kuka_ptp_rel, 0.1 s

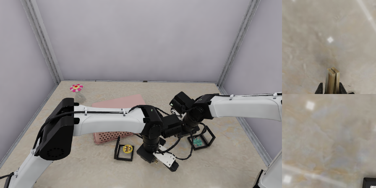R joints 45 95 61 -40 8 24, 266 -176 61, 29 9 -95, 33 -94 1, 41. L joints -72 132 113 -66 -1 58, 153 -43 53, 5 -8 -99, -77 63 -10, 21. Camera -170 11 650, 77 -1 -64, 0 -100 2

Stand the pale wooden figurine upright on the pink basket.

R: GRIP(41.6)
L: PTP_REL {A1 1.13, A2 -3.34, A3 -4.09, A4 3.79, A5 -0.03, A6 -1.79}
L: GRIP(3.6)
